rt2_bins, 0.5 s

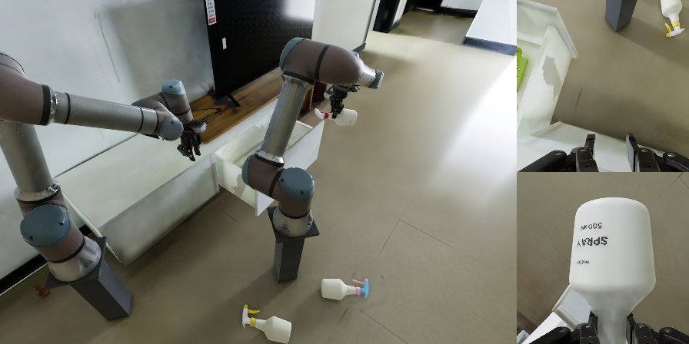R 560 -784 500, -3 10 -99, -99 14 4, 29. L 333 -49 541, -8 -9 -99, -80 60 1, 36. Camera -603 -117 1314, 70 -16 -69, -22 -98 0

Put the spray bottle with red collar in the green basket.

0 134 200 185 132 126 173 255 128 128 128 128 128 128 151
